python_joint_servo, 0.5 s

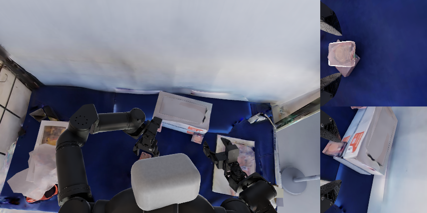R joints 51 -48 -14 -145 -48 27 -17, 347 -251 150, 79 22 -57, 26 -97 -1, 78. L joints 103 155 66 -86 167 42 68, 258 87 31, -35 12 -93, -31 -95 0, 77. Camera 66 7 1240, 38 1 -93, 5 -100 1
right.servo_j([0.885, -0.838, -0.245, -2.529, -0.837, 0.469, -0.292])
right.gripper.move(0.078)
left.servo_j([1.790, 2.706, 1.159, -1.501, 2.909, 0.740, 1.193])
left.gripper.move(0.077)

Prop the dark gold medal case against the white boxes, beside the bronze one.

left.servo_j([1.798, 2.703, 1.159, -1.507, 2.887, 0.730, 1.178])
left.gripper.move(0.012)
